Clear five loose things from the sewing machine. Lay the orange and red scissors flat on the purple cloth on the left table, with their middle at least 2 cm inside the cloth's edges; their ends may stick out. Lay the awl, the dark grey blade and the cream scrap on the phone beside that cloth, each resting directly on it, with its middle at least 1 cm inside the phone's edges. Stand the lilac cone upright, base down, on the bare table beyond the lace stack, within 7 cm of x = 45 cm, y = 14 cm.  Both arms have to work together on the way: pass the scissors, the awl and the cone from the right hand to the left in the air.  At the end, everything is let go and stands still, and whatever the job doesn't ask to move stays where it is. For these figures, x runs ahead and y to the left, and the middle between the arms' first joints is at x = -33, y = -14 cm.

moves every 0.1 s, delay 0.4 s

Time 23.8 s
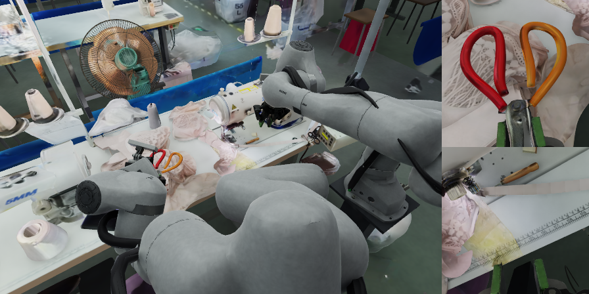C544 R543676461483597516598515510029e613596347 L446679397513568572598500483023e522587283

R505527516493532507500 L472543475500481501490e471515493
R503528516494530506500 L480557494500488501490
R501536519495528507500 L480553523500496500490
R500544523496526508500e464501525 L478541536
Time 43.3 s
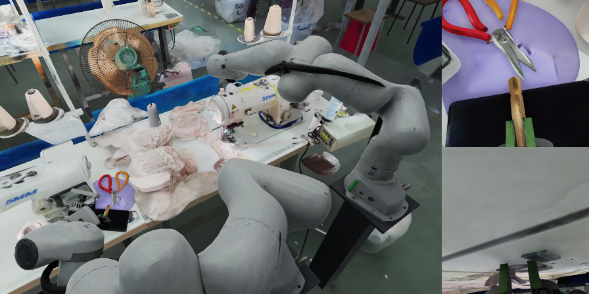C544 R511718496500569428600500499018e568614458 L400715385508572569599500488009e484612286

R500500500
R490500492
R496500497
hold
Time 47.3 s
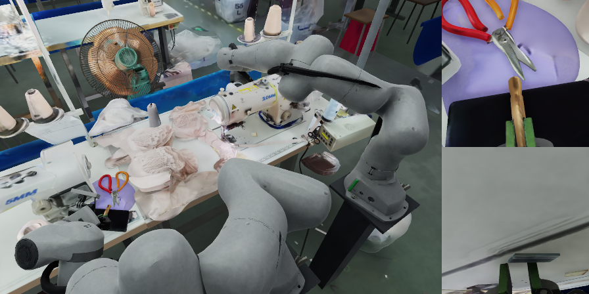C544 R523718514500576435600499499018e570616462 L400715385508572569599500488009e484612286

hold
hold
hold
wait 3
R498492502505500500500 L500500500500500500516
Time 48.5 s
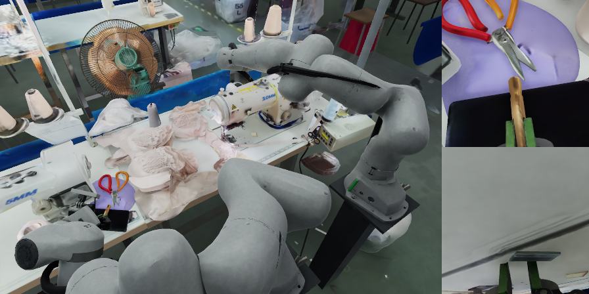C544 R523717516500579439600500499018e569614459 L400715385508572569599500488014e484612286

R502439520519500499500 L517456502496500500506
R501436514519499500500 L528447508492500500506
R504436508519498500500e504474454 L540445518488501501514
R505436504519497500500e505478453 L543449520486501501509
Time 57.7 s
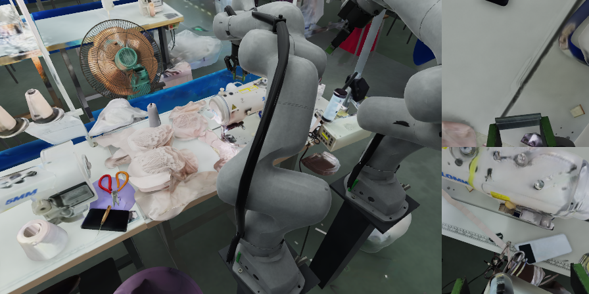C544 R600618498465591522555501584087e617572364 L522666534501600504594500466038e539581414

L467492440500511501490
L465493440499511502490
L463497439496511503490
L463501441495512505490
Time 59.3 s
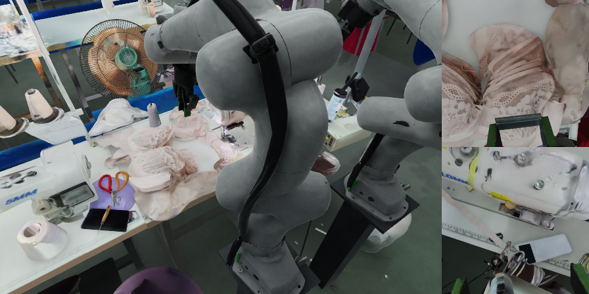C544 R600618498465591522555501584087e617572364 L469654452488599493556501417038e519550351

L458522451499515508490
L455523450499515508490
L456524451499514508490
L456524454498513507490
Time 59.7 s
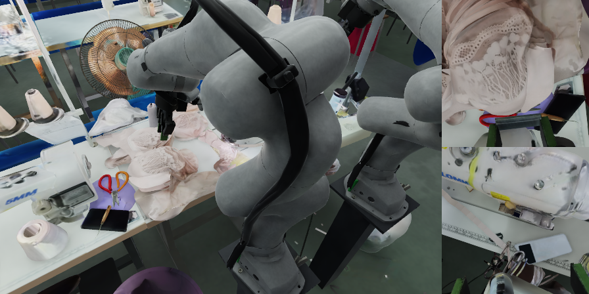C544 R600618498465591522555501584087e617572364 L449662428474596491535500406038e520551339

L451527458499512506490
L449529462499510505490
L445533468499508503490
L448531477500506501490
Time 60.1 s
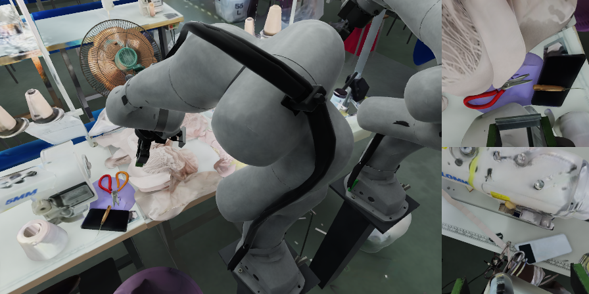C544 R600618498465591522555501584087e617572364 L432672408462592495513501401038e520552335

L464520488500503501490
L469517488500503501490e476512537
L473513487
L459525479500503500490
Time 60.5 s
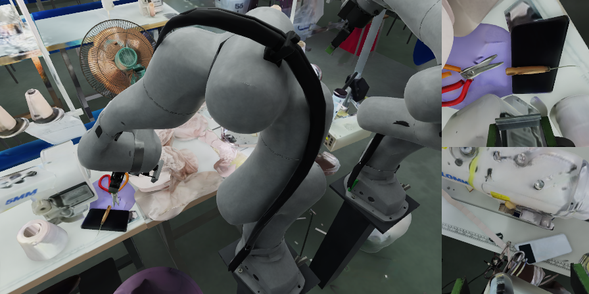C544 R600618498465591522555501584087e617572364 L414683394457590500501500400038e513551348

L462541487
L461553490501502500490e436538511
L474548495
L490529502
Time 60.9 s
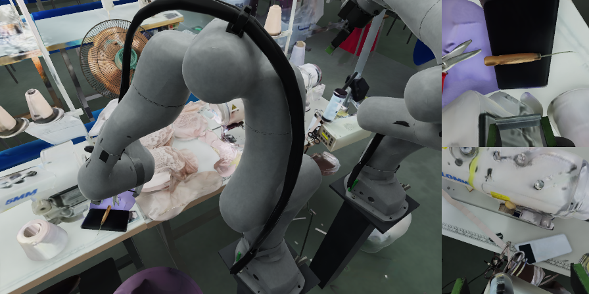C544 R600618498465591522555501584087e617572364 L401691388456590501496500400038e504556366

L498510504
L498510499
L496509496
L496502499
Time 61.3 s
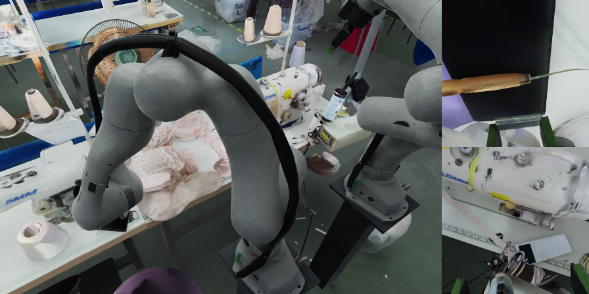C544 R600618498465591522555501584087e617572364 L389711384456590504493501400038e481569371

L497497499
L498498498
L499499498
L499499498
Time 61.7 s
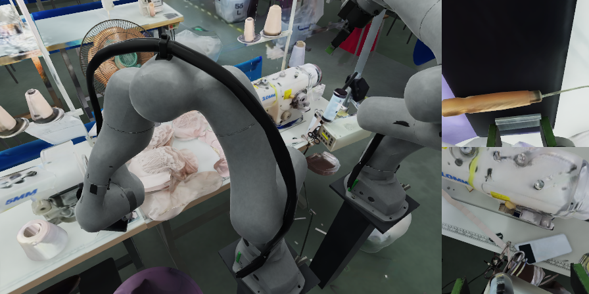C544 R600618498465591522555501584087e617572364 L389715385457590504493500400038e479572373

hold
hold
hold
hold
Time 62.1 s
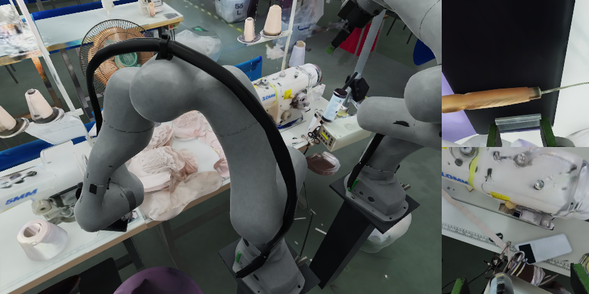C544 R600618498465591522555501584087e617572364 L389715384456590503493500400038e479572373

hold
L500500500500500500514
L500500500500500500511
L500500500500500500511
L500500500500500500505
L501487499
L503475499
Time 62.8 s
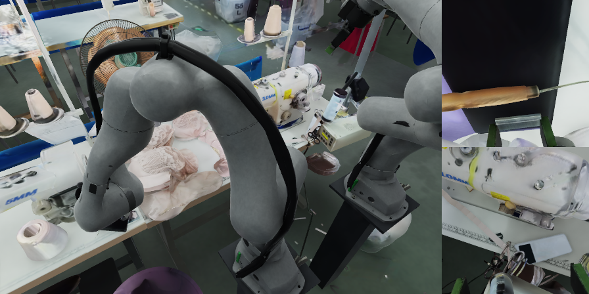C544 R600618498465591522555501584087e617572364 L389714384456590503493500400041e479572373

L519458504499502500500
L534453509499503500500
L544458516500504501500
L531476512
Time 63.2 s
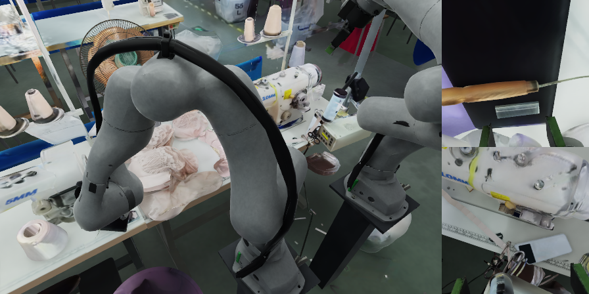C544 R600618498465591522555501584087e617572364 L388713384456590503493500400049e480571373

L521485508500502501500
L520485508500502501500e522490488
L538471518501504501500
L550463520500505500500
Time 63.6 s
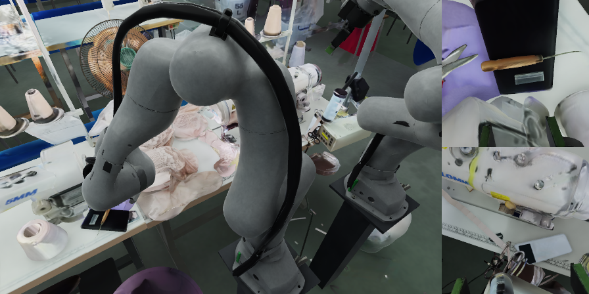C544 R600618498465591522555501584087e617572364 L401694389455589505489500401049e500557367

L560460526499507501500e534501363
L569458532499509503500e537513367
L566462537500510506500e533517405
L561473542500510506500e524514449
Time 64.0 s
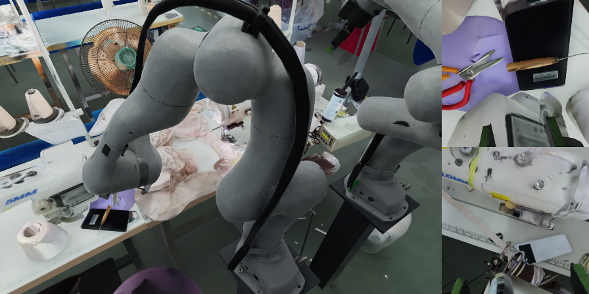C544 R600618498465591522555501584087e617572364 L410687394455589508485501401049e509554358

L555490545500510504500
L548497546500511503500
L548496546501511503500
L548496544501511503500
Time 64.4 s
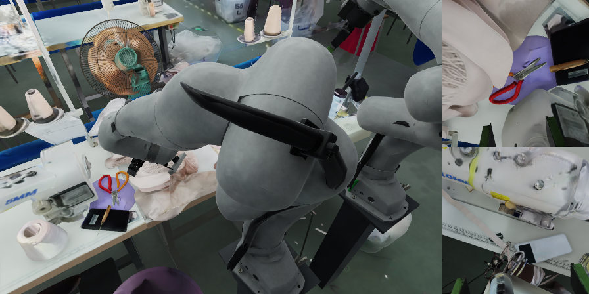C544 R600618498465591522555501584087e617572364 L435674408455588514473501404049e519556321

L550498543501511502500
L551501542500511502500
L554507538500511502500
L556509536501510502500
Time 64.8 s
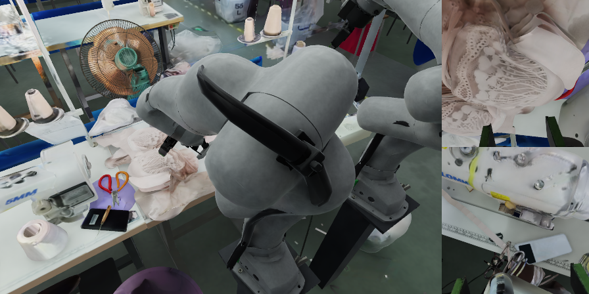C544 R600618498465591522555501584087e617572364 L456672427454586523457501410049e520556321

L557514531502510502500
L558516529502510502500
L559519526502510502500
L559519525501510502500
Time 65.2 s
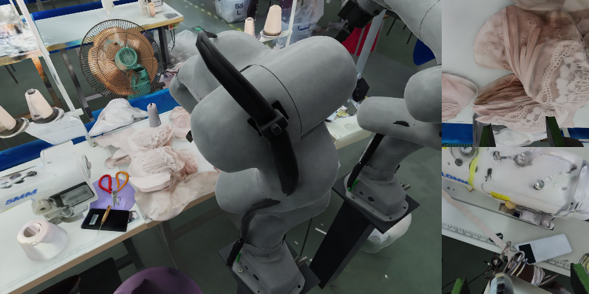C544 R600618498465591522555501584087e617572364 L479673444456585531442500418049e518554330

L559520525501511502500
L559520525501511501500
L557522529502511501500
L555525532502512501500
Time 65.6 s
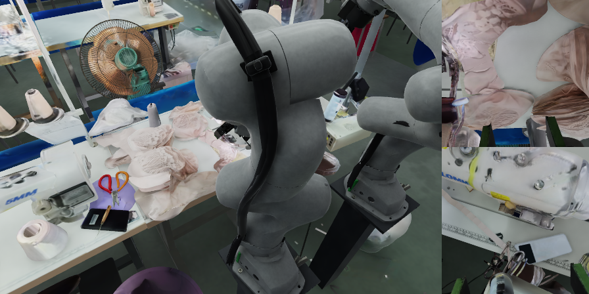C544 R600618498465591522555501584087e617572364 L504680455460583539431500428049e521551345

L544531541501515501500
L535536548500517500500
L519537551500516499500
L512537549500515499500
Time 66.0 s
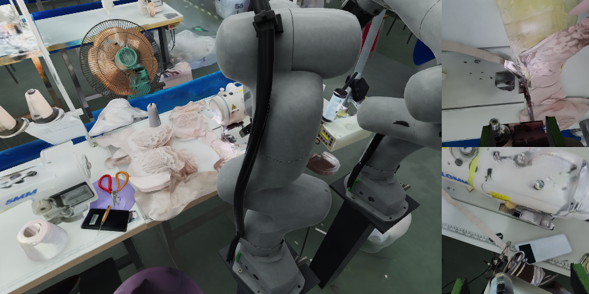C544 R600618498465591522555501584087e617572364 L529688465465581547420500441049e528551364

L502533538500509499500
L497531530500504499500e496526539
L494527521e492522529
L493524518
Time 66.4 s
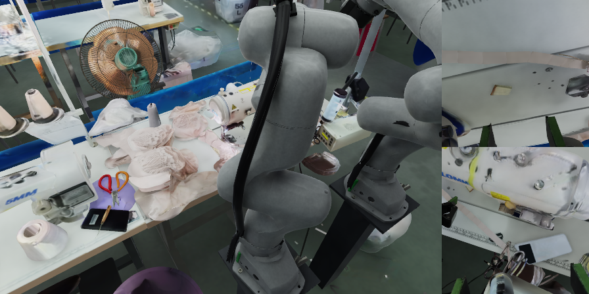C544 R600618498465591522555501584087e617572364 L542702484476581554408499460049e538560389

L497514510
L503506503
L502500498
L500500498
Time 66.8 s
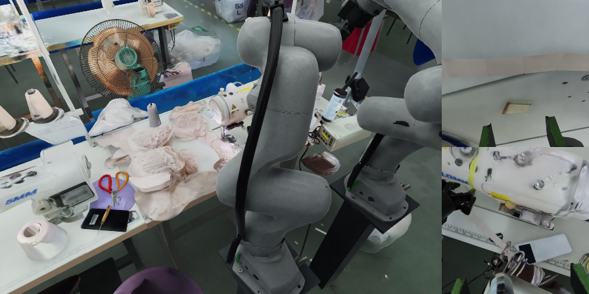C544 R600618498465591522555501584087e617572364 L540714496479581555406499465049e538569404

L500502497
hold
hold
hold
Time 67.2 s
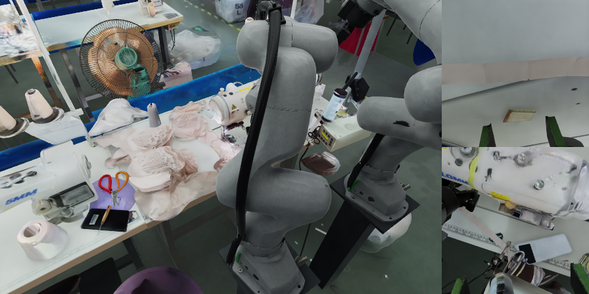C544 R600618498465591522555501584087e617572364 L540716498479581555406499466049e538572407

hold
L500502502
L499503503500500499500
L499504503
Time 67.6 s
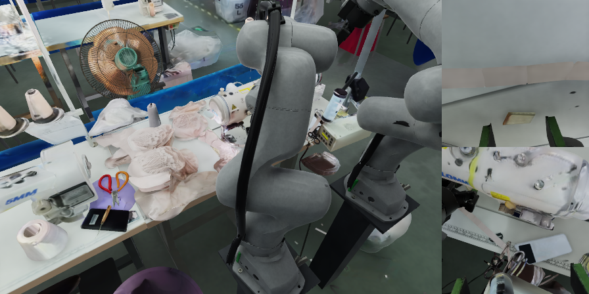C544 R600618498465591522555501584087e617572364 L540716497479581555406499466049e538572407

L500505502
L501504501
L501504501
L500504501
L500504501
L500506501
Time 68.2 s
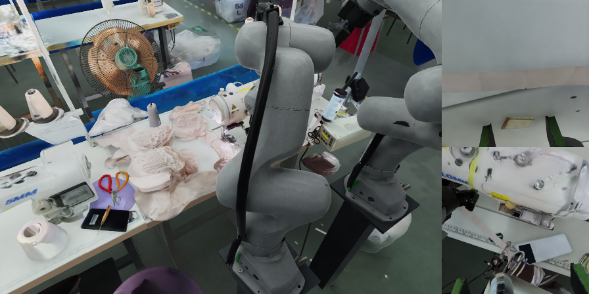C544 R600618498465591522555501584087e617572364 L540718498480581555406500466049e537573408

L500500500
hold
hold
hold
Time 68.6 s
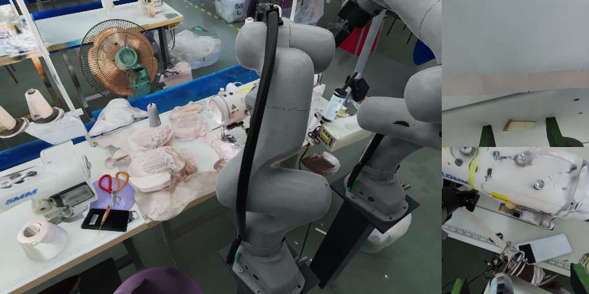C544 R600618498465591522555501584087e617572364 L540718498480581555406500466049e537573408

L500500500500500500460
L500500500500500500460
L500501500500500500460
L500502499500500500464
